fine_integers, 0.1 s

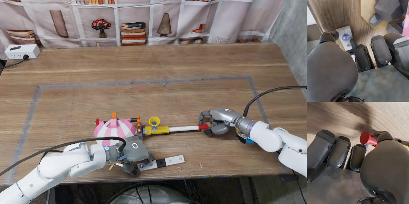R 475 -243 26, -3 51 -86, -100 -1 3, 17, tips -45 -151 231, -44 -177 231, -14 -138 140, 5 -143 133, 21 -150 124. L 334 14 19, 0 0 -100, 72 -70 0, 31, tips -67 147 221, -65 187 221, -32 150 130, -10 154 129, 2 168 110. Camera 34 -9 875, 57 -4 -82, -7 -100 0
47544,-24331,2637,-19319,19301,5608,1712,-4480,-15060,23085,-4447,-17660,23122,-1410,-13794,13968,499,-14317,13293,2051,-14978,12358,33360,1368,1934,-28910,-12255,-53,3142,-6670,14726,22095,-6530,18741,22059,-3215,14959,13019,-956,15377,12854,250,16776,11044

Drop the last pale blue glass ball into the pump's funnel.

47558,-24338,2644,-19326,19307,5605,0,-4486,-15043,23092,-4437,-17632,23112,-1410,-13792,13971,503,-14311,13302,2051,-14978,12358,33270,1328,1835,-28978,-12281,-28,693,-6182,15566,21763,-6151,17862,21787,-3221,14970,12999,-956,15377,12854,249,16777,11043
